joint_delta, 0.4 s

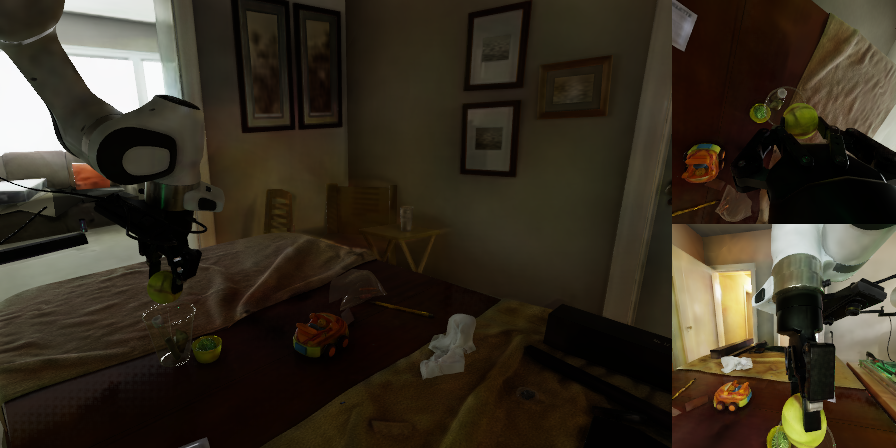R joints 18 8 13 -137 25 146 -9, 419 300 164, -8 26 -96, -35 90 27, 59. Camera 202 -444 480, 64 72 -27, 75 -66 1

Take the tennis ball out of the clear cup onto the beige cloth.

R497485497502498471502476
